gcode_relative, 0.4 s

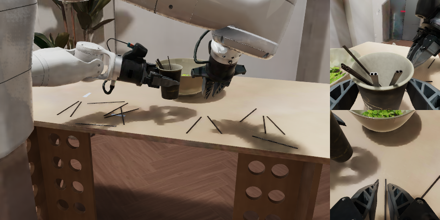R 494 -318 74, 47 28 -84, 51 -86 0, 15. L 511 -198 104, 45 -86 -25, -89 -46 0, 63. Camera -513 -510 450, 88 29 -38, 31 -95 0

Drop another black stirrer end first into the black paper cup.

T1 G91 G1 X-0.9 Y-4.7 Z-22.2 A-1.7 B2.6 C-0.5 S16.2
T2 G91 G1 X0.0 Y0.0 Z0.0 A0.0 B0.0 C0.0 S53.0
